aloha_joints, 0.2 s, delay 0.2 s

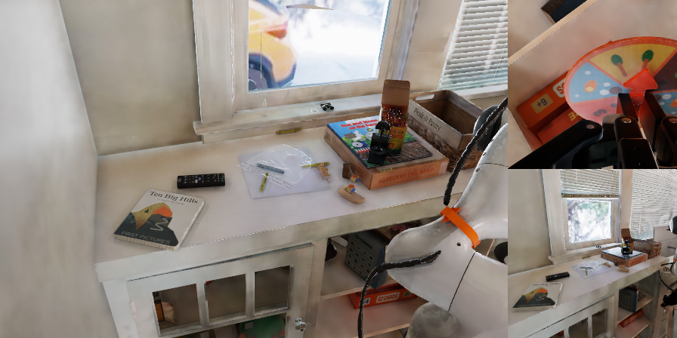R joints -76 50 -7 -120 75 136 -101, 140 -436 -330, 56 16 -81, 62 57 54, 12. Camera -165 555 714, 66 -49 -57, -60 -80 0
[-1.323, 0.877, -0.127, -2.096, 1.306, 2.373, -1.755, 0.13]

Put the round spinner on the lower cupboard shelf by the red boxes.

[-1.415, 1.090, -0.036, -1.930, 1.507, 2.384, -2.013, 0.00]
